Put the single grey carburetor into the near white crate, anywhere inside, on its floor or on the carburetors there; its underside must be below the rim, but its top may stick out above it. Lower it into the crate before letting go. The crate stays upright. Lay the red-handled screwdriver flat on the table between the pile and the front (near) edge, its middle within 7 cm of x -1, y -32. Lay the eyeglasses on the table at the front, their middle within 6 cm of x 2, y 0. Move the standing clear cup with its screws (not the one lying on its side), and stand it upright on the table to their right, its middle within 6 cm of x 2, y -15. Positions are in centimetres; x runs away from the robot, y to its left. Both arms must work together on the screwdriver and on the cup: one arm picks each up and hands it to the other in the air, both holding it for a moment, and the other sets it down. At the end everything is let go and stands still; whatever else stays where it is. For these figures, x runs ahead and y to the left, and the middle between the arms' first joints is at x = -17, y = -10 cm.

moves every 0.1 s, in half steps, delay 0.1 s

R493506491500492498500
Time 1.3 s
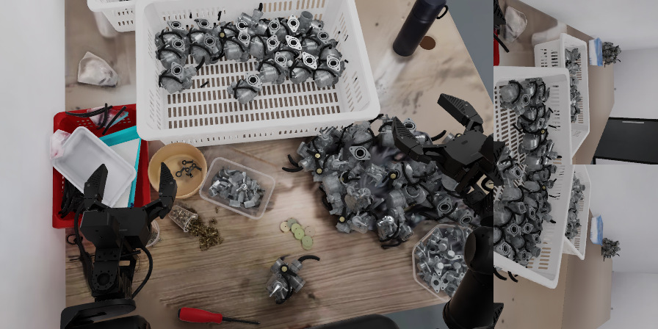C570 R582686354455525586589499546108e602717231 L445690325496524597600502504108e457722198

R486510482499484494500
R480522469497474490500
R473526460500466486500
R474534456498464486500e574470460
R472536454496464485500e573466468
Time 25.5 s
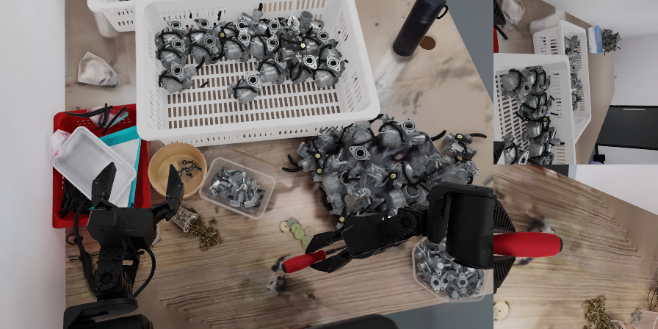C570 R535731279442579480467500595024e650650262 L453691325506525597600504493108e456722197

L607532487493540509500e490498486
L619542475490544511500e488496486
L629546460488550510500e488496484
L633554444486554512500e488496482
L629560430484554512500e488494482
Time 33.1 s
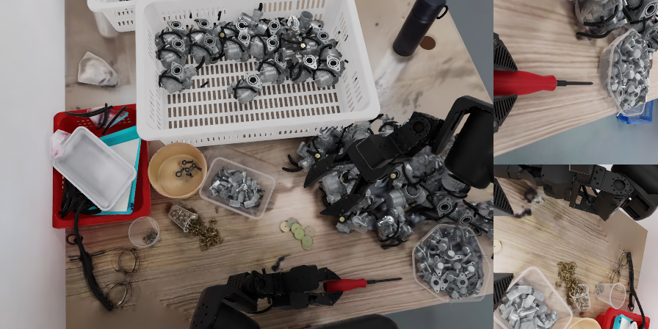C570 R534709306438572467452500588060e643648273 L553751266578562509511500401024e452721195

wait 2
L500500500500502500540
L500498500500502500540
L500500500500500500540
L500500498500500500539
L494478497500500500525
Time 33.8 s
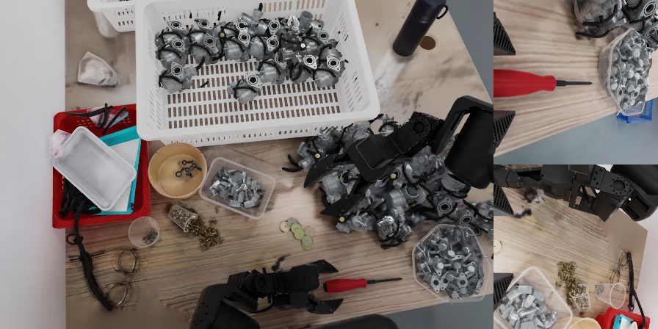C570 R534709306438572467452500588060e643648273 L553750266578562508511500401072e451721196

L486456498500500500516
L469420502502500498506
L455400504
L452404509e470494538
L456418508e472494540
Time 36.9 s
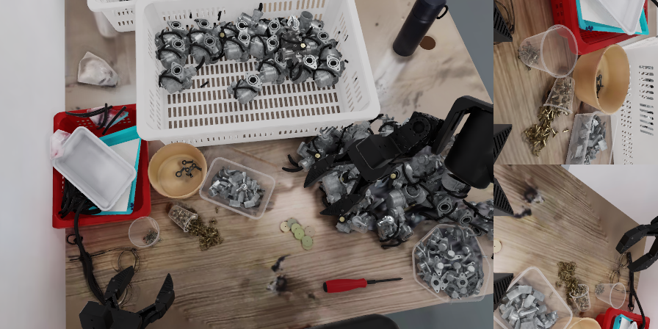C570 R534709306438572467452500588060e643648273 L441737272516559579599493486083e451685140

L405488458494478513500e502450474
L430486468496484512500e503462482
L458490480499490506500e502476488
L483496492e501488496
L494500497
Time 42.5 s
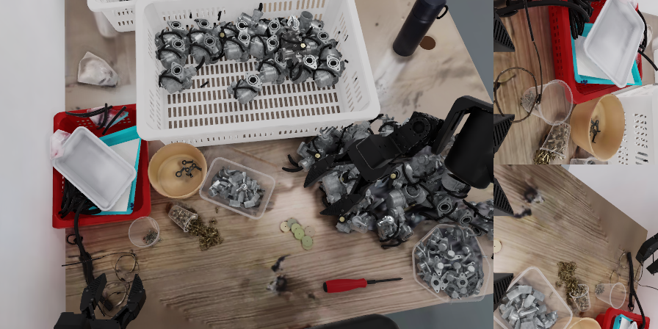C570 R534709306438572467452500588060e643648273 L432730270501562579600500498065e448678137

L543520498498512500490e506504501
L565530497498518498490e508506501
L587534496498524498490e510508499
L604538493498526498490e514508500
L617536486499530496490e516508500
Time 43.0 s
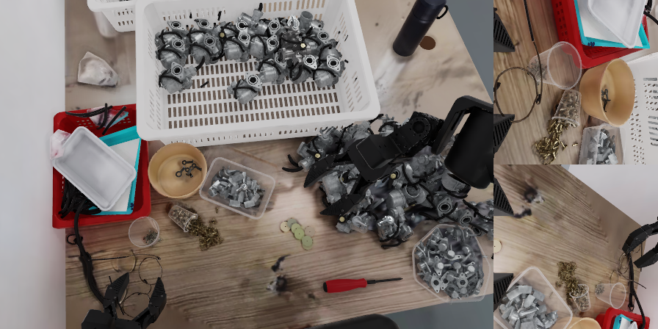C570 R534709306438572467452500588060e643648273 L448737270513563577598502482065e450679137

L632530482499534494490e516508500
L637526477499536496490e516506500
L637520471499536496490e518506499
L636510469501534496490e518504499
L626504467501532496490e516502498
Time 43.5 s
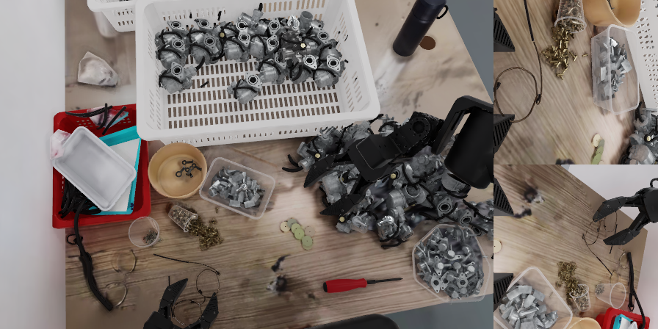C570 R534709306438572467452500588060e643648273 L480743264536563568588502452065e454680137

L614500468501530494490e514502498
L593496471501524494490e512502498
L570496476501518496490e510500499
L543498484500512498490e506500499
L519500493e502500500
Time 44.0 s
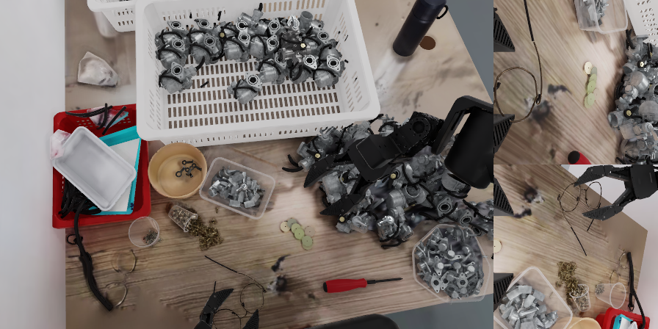C570 R534709306438572467452500588060e643648273 L500743257550562561577500436065e456681137

L507502497
hold
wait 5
L500516500
L500528500
L498532500
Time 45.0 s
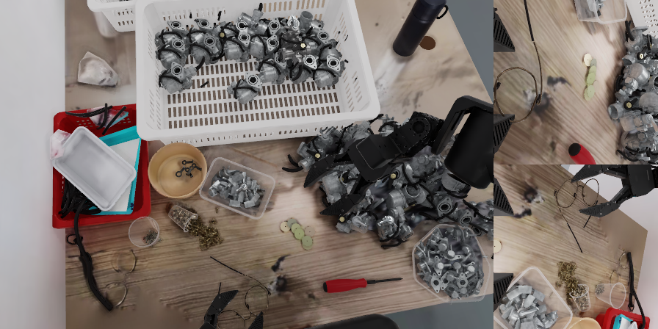C570 R534709306438572467452500588060e643648273 L501746257551562560576500435065e456682137

L500524500
L500520500e481506507
L500516500e479504507
L500516500
L500516500
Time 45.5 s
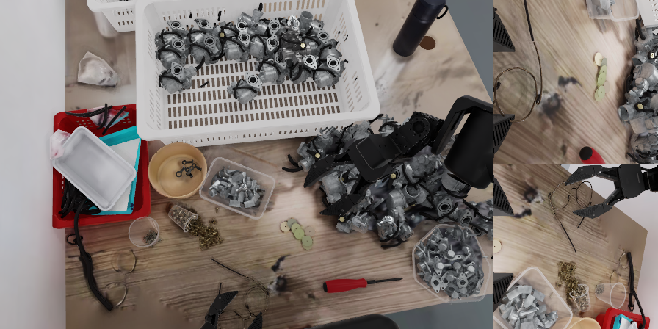C570 R534709306438572467452500588060e643648273 L501751257551562560576500436065e454683138

L500516500
L500512500
L500504502
L498504500
L498504498
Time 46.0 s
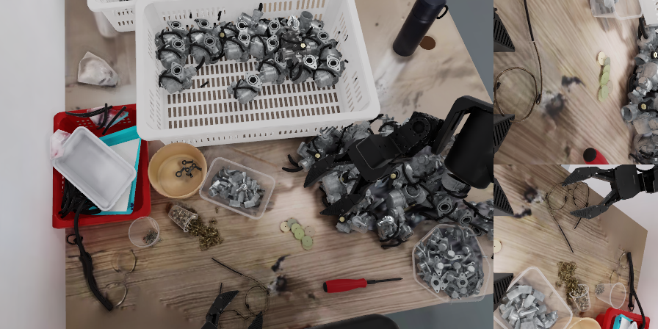C570 R534709306438572467452500588060e643648273 L501752257551561560576500435065e454684139

L498504498
L498504498
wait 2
L498502500498500500536
L498502500498500500536
L498482500500500502531
L499460504502500500515
L494434513
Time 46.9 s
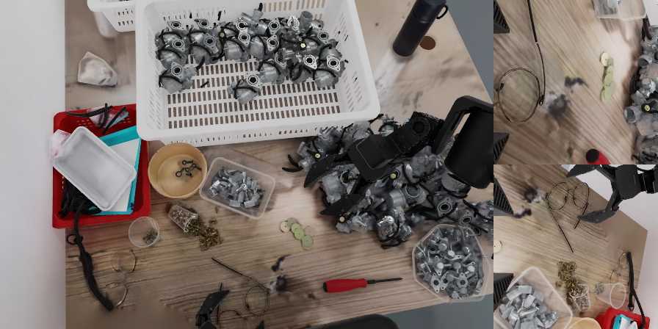C570 R534709306438572467452500588060e643648273 L501750257550562560577500436100e454684139

L485422520
L478422527
L476434527
L485460520
L494480511
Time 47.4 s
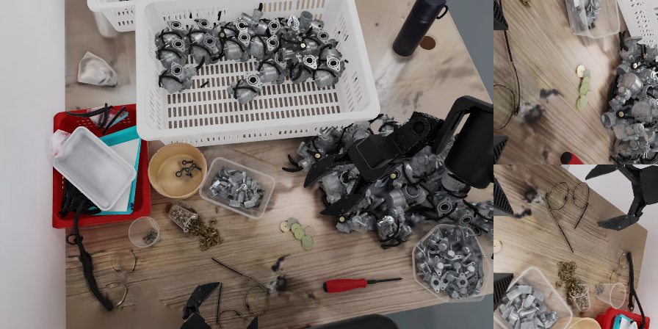C570 R534709306438572467452500588060e643648273 L496736261550562560577500436101e453684139

L502492502
L502492502
L502492502
L502494502
L502496502
hold
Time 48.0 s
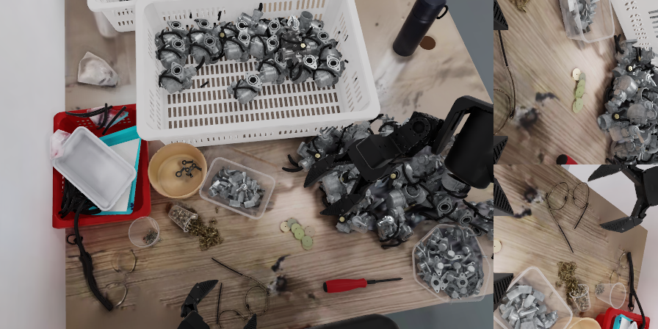C570 R534709306438572467452500588060e643648273 L496736262550562560577500436101e453685140

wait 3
L489502508500496500500e500504502
L454506528500486502500e497514510
L403512555501472504500e493526517
L360512573503460505500e492536525
L329504579503452505500e490542531
L314490574503448505500e489542535
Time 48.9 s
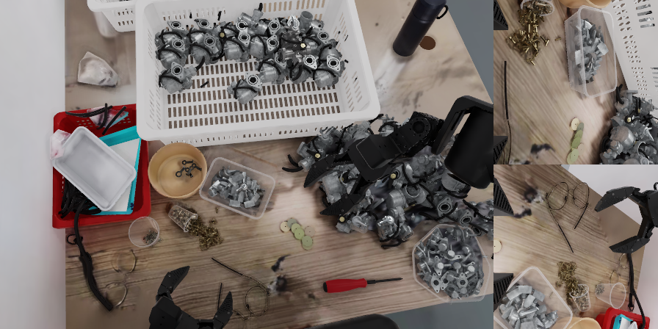C570 R534709306438572467452500588060e643648273 L472736275534561572591500458101e452691144

L317478563506450503500e489540537
L336470547506456501500e492534531
L368472530506464501500e494526525
L415480516504478501500e496516516
L463494505500490500500e499506506
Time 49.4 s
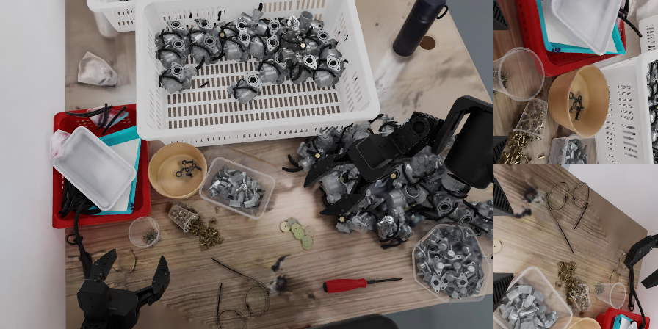C570 R534709306438572467452500588060e643648273 L439730285509558581599500489101e450698151

L486500502
L496500499
hold
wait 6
L509514523500504500500
L514526542500506500500
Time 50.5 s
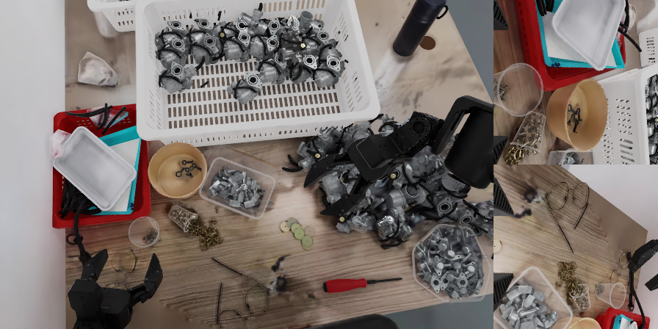C570 R534709306438572467452500588060e643648273 L438731287508558581600500490101e449700153

L518528547500508500500
L514520532
L506516527
L503516525
L503516521
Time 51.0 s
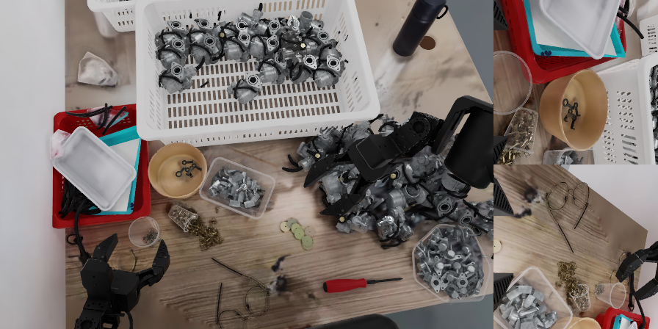C570 R534709306438572467452500588060e643648273 L440736295510558581599500487101e444704160

L504514517
L502512514
L500510514
L500510514
L502508514
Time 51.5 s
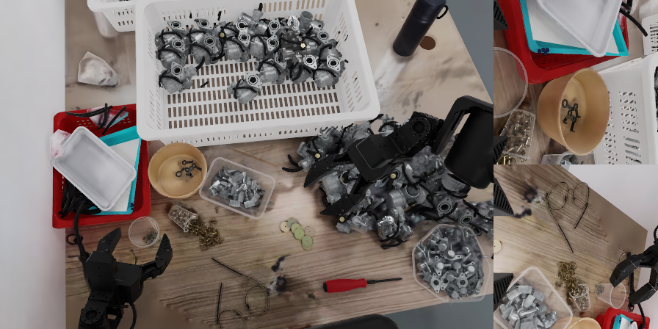C570 R534709306438572467452500588060e643648273 L441739299510558581599500487101e443706163

L503508510
L501504506
hold
hold
hold
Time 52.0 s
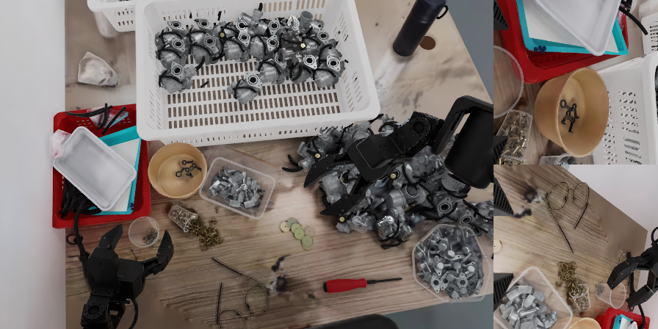C570 R534709306438572467452500588060e643648273 L441739300510558581599500487101e442707164

hold
L498502500500500500462
L498502500500500500462
L500500500500500500466
L500498500500500500482
L500498500500500500494
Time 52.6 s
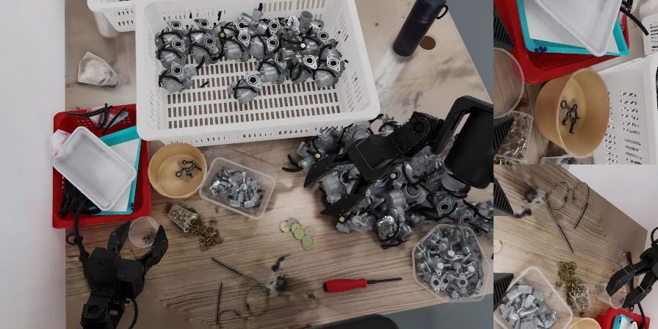C570 R534709306438572467452500588060e643648273 L441740300510558581599500487069e442707164

L500500500500500500494
L503480496500500500494
L503462492500500500504
L510430483
L516414472
L516416470
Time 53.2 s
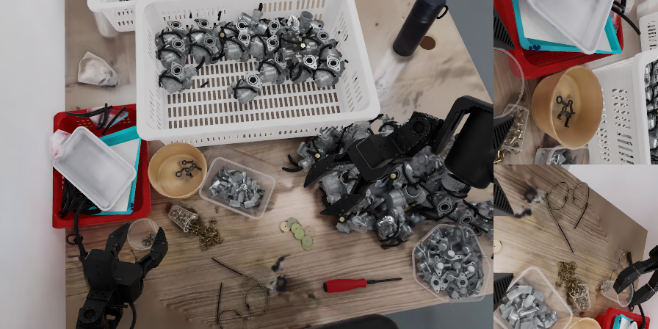C570 R534709306438572467452500588060e643648273 L443729296511559580599500487069e443707164

L514428472
L508458485
L500480498e494496497
Le493494495
hold
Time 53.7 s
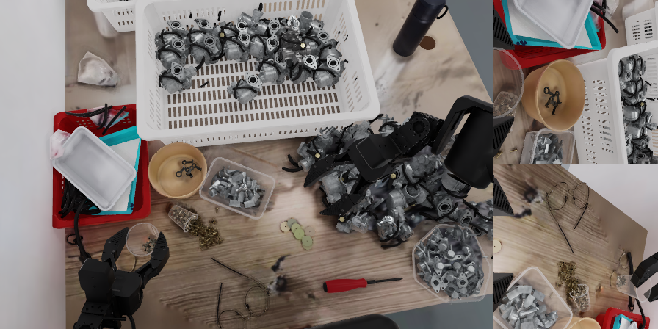C570 R534709306438572467452500588060e643648273 L445720292511558581599500487069e444708164

hold
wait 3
L510500503500504498500e500500500
L537502511503514496500e499504508
L574502519505526497500e495510518
L610504520505538495500e494514527
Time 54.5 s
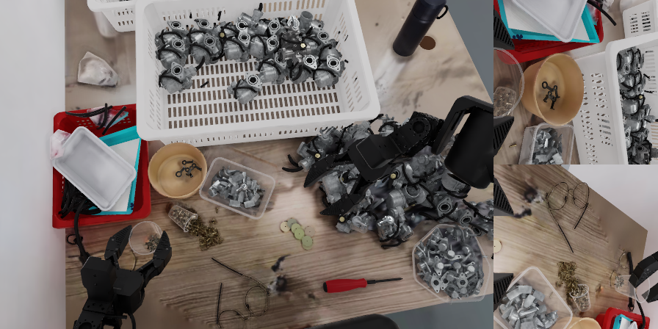C570 R534709306438572467452500588060e643648273 L451720294518557580598500479069e443708166

L635504513505548495500e491516535
L651508501503556496500e490518539
L658510484500560498500e490518543
L654512467500560500500e490514539
L638516453500556502500e491512533
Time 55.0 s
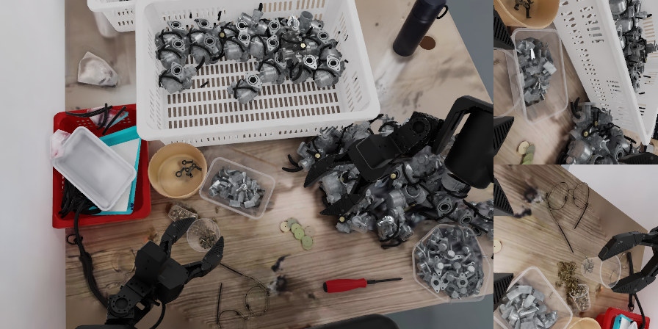C570 R534709306438572467452500588060e643648273 L487723293554555564577499436069e441712174

L615518448497550504500e494510527
L585516454497538506500e495508523
L551508469497524504500e496504516
L524502485498510500500e499502508
L506500499
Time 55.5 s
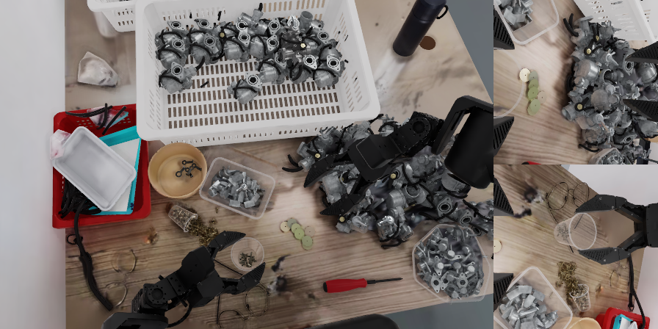C570 R534709306438572467452500588060e643648273 L504726283567558546556500417069e440713179

hold
hold
hold
R484510488500498500536
R467522475500496500536
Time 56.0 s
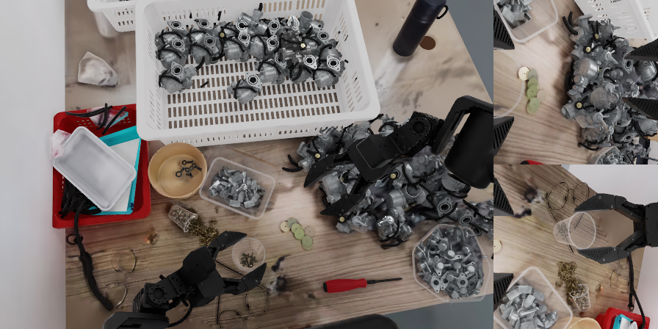C570 R534709306438572468453499588067e642649274 L505726283568558546556500417069e440713179

R453532459498492500528
R450536452498492500512
R449536450498492500500
R467526465
R465526465498496500500
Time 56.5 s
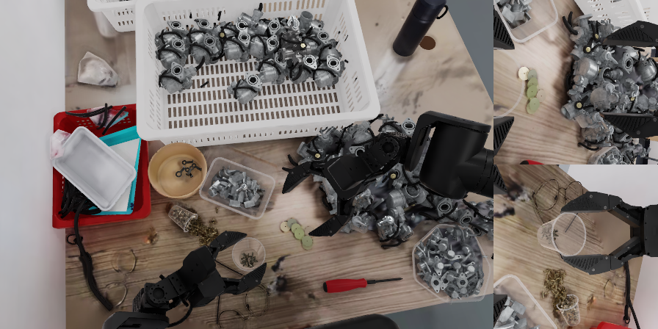C570 R522716297440571464448499585097e637651280 L505726283568558546556500417069e440713179

R457532464498496500500
R449536448498492502500
R467526465498494500500
R469530465
R458538466498496500500
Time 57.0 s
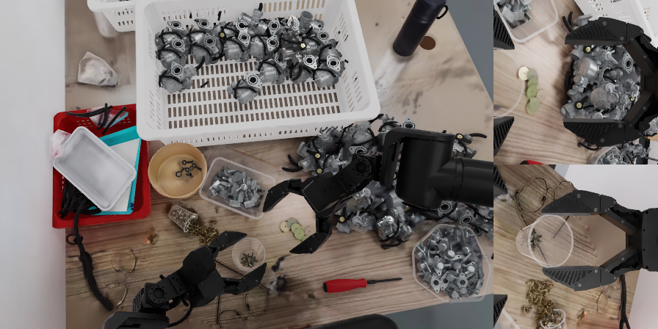C570 R511723289441571462445499584097e631656285 L505726283568558546556500417069e440713179

R454544457498494502500
R468532469
R477528477
R479528481
R481528479
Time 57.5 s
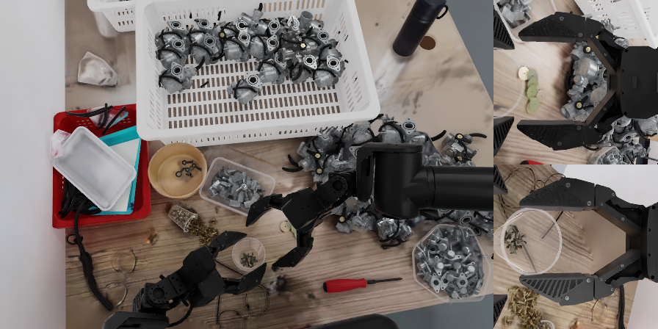C570 R504731283441570461444499583097e625660289 L505726283568558546556500417069e440713179

R484524484
R488520488
R489516490
R491514491
R491514491
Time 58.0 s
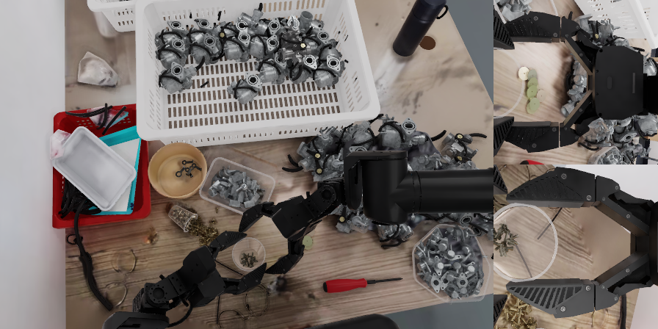C570 R500734281441570460444499583097e622662290 L505726283568558546556500417069e440713179

R491514491
R491514491
R495510493
R499506496
R500504498
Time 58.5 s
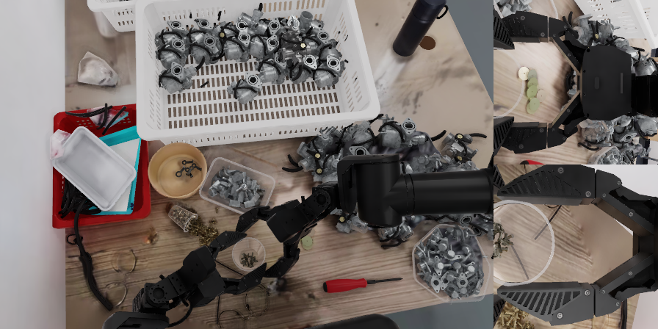C570 R499736279441570460444499583097e620663291 L505726283568558546556500417069e440713179

R500504498
hold
hold
R500502500500500500460
R500500500500500500460
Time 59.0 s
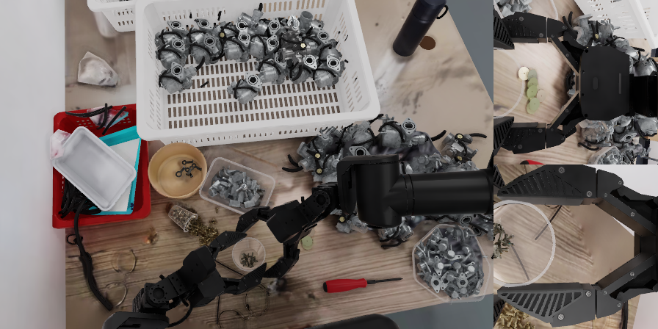C570 R499737279441570460444500583092e620663291 L505726283568558546556500417069e440713179

R500500498500500500460
R500500498500500500472
R500500500500500500486
R500500500500500500487
R500500500500500500487
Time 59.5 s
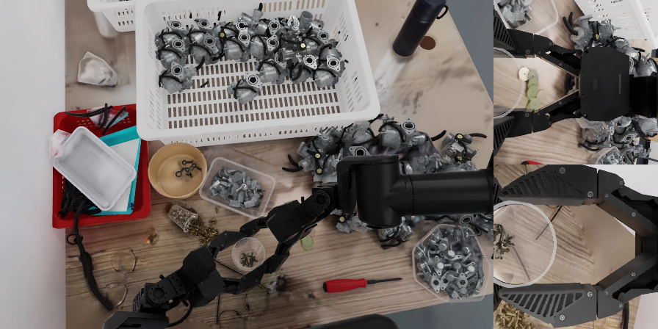C570 R499737279441570460444500583061e620663291 L504726283567558546556500417069e440713179

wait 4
L500500498500500500528
R500498500 L500500498500500500528
L483486490500500500523
L467472479502500500510
L449466477
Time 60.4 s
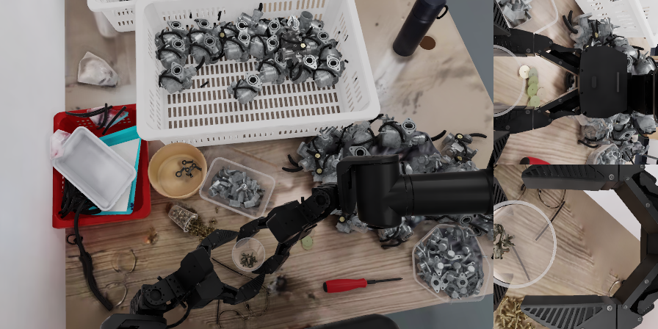C570 R499737279441570460444500583061e621663291 L502723281568557546556500417096e440713178

L443464478
R513502492500502500490 L443472492
R527506484500506500490 L445482502
R548512473500510500490 L467492503
R560514462498512498490 L485500504
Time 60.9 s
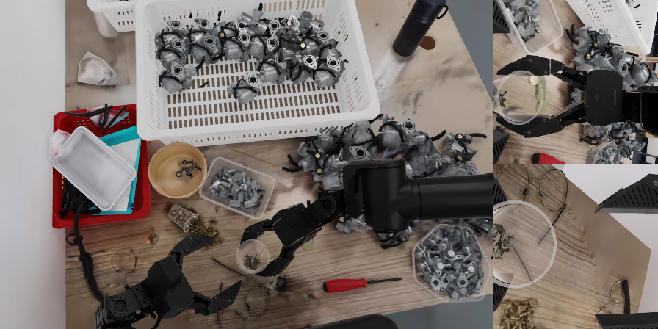C570 R504737277439570463447499585061e625663287 L490717279568557546556501417096e438710174

R544510472498508498490
R542512472498506500490
R553518469500510500490
R542518472498508500490
R536520473498506500490
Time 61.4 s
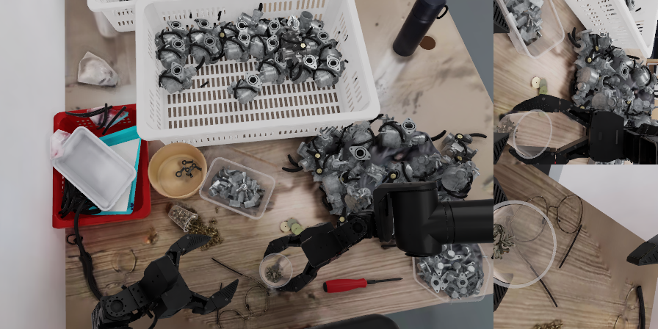C570 R516741270437571467454500589061e637661278 L490717279568557546556501417096e438710174

R536524477500506500490
R538526473498506500490
R523514483
R516516488
R514518490
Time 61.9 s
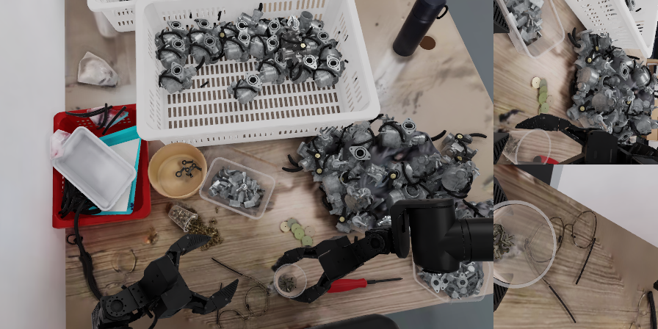C570 R522745266435570470457499590061e642661272 L490717279568557546556501417096e438710174

R516522490498502498490
R513518494
R511514493
R511514493
R509514493500502500490 Le509506505
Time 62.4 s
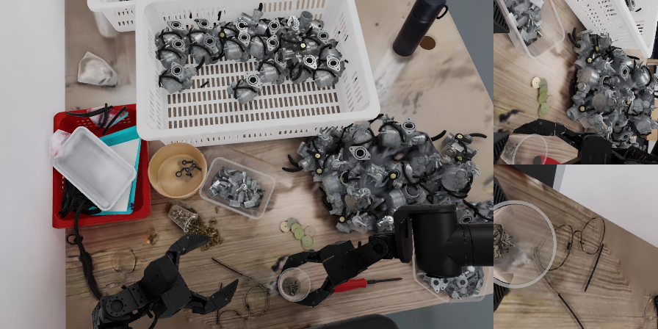C570 R524748264436571470457500590061e643661270 L490717279568557546556501417096e439710174

R509514495 Le509506505
R509510495
R504506499
R502504498
hold
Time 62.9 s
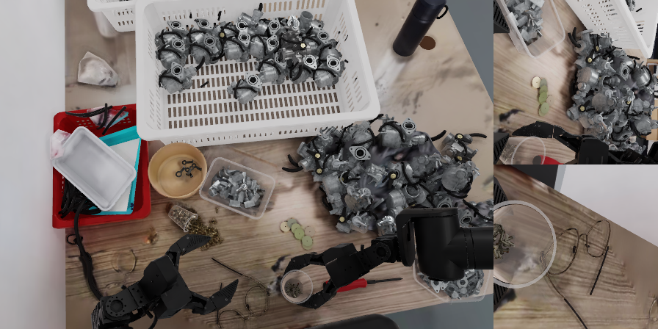C570 R526750264436571471458500591061e644661269 L490717278568557546556500417096e439711174

hold
hold
R500502500500502500540
R500500500500502500540
R502500498500500500534
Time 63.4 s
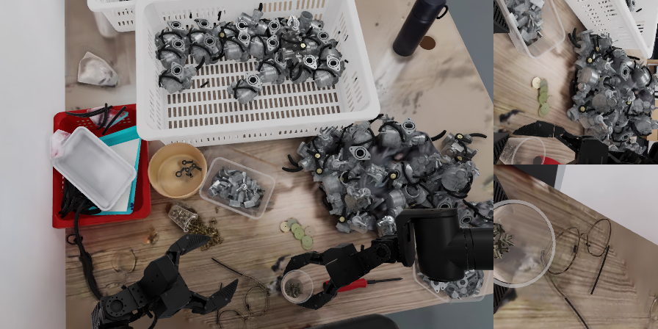C570 R526750264435571471459499591083e644661269 L490717279567558546556501417096e440711174

R500500498500500500517
R515482506500500500505
R529464512
R542432528
R550410533
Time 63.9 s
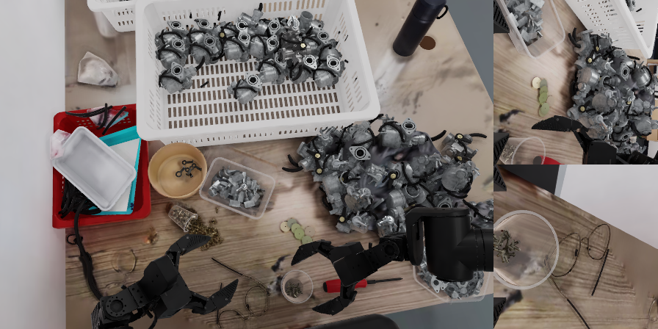C570 R533742265436570469458501591101e648656262 L490717279567558546556500417096e440711174

R544408535
R536418529
R518452519
R504484513
R500496502
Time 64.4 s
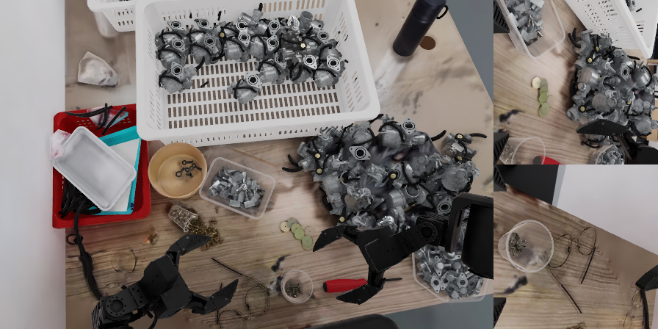C570 R539729269436571471459500591101e654649252 L490717279567558546556500417096e440711174

hold
hold
hold
hold
hold
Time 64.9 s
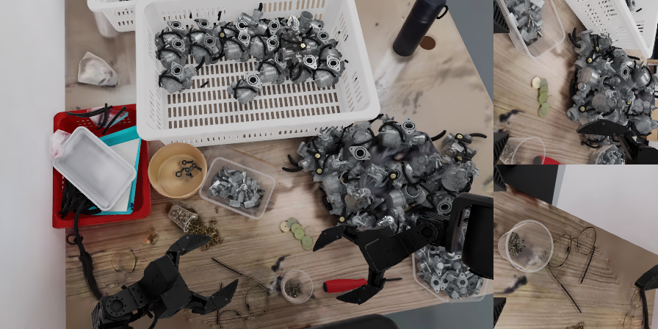C570 R539729269435571471459500591101e654648252 L490717279567558546556500417096e440711174

hold
hold
hold
hold
hold
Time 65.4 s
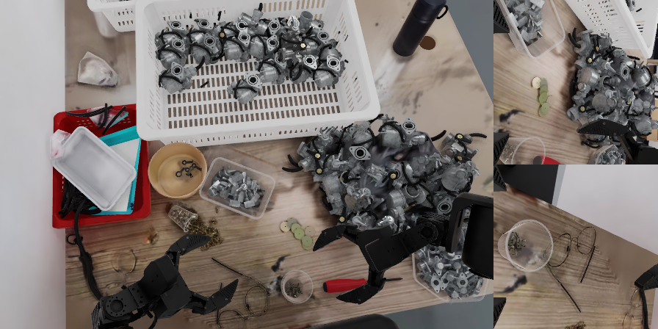C570 R539729269435571471459500591101e654648252 L490717279567558546556500417096e440711174

hold
hold
hold
hold
hold
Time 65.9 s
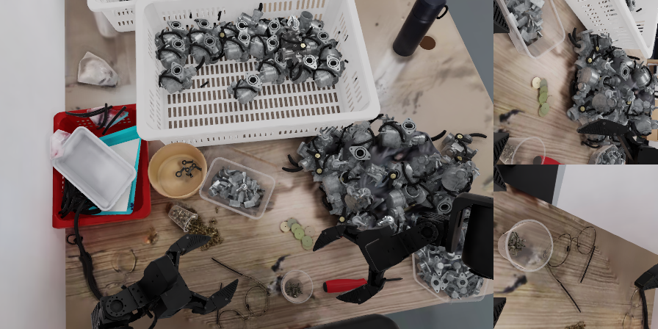C570 R539729269435571471459500591101e654648252 L490717279567558546556500417096e440711174

done
